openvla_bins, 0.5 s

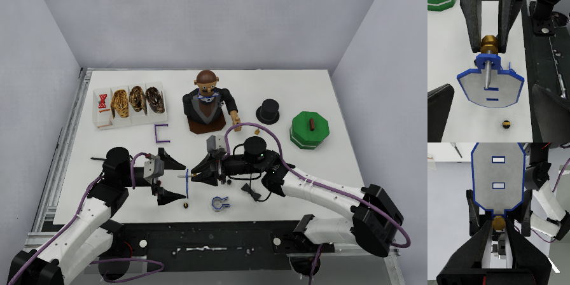R -55 93 804, -99 10 6, 5 86 -50, 17. L -94 117 839, 99 1 14, 6 86 -51, 91. Camera 962, 3 -50 -87

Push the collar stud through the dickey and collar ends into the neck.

128 128 128 128 128 128 0 111 130 127 127 127 129 255
